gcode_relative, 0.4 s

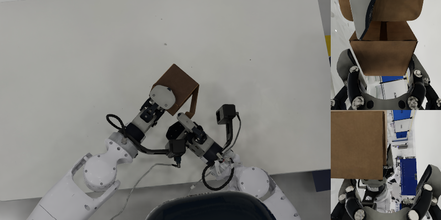R 430 -22 162, 77 64 9, -2 16 -99, 114. L 484 -12 203, 66 -74 -14, -3 16 -99, 90. Camera 196 39 1297, 23 -4 -97, -17 -99 0

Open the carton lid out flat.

T1 G91 G1 X-6.6 Y-43.3 Z-7.3 A0.0 B0.0 C0.0 S115.8
T2 G91 G1 X0.0 Y0.0 Z0.0 A0.0 B0.0 C0.0 S49.4
